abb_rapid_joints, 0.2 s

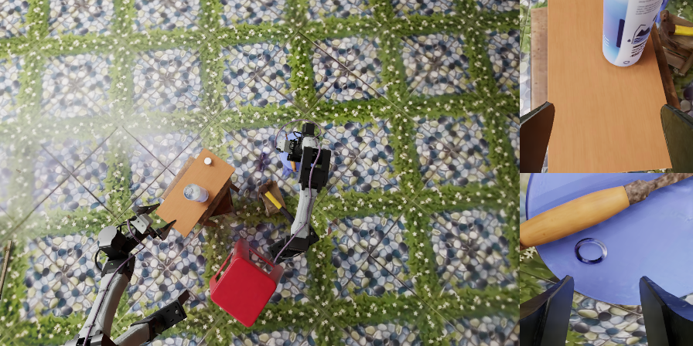R joints -38 151 92 -30 -10 -90, 334 -579 201, 11 13 -99, 79 -62 1, 54. L joints -19 94 48 17 49 22, 349 67 505, 31 -90 -32, -94 -33 1, 87. Camera 165 -240 1483, 15 -8 -99, -49 -87 0
T_ROB_R: MoveAbsJ [-38.0,151.0,91.6,-30.1,-9.8,-90.0], vmax, fine, tool0;
T_ROB_R: g_MoveTo 54.2;
T_ROB_L: MoveAbsJ [-18.9,94.1,48.4,16.8,48.8,21.8], vmax, fine, tool0;
T_ROB_L: g_MoveTo 86.6;

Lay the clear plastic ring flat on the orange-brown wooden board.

T_ROB_R: MoveAbsJ [-38.5,152.5,93.7,-32.3,-9.7,-91.0], vmax, fine, tool0;
T_ROB_R: g_MoveTo 54.6;
